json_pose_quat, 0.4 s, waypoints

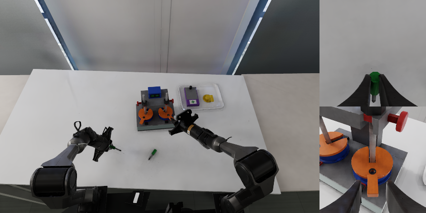R 368 -61 128, 69 52 -51, 60 -80 0, 30. L 236 260 59, 20 -22 -96, 90 -35 27, 13. Camera -107 9 960, 55 1 -84, 4 -100 1
{"right": {"position": [0.368, -0.061, 0.128], "rotation": [0.159, -0.823, -0.276, -0.471], "gripper": 0.030}, "left": {"position": [0.236, 0.260, 0.059], "rotation": [0.147, 0.821, 0.551, 0.024], "gripper": 0.013}}

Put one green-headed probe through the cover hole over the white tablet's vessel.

{"left": {"position": [0.259, 0.247, 0.069], "rotation": [0.154, 0.897, 0.367, 0.193], "gripper": 0.000}}
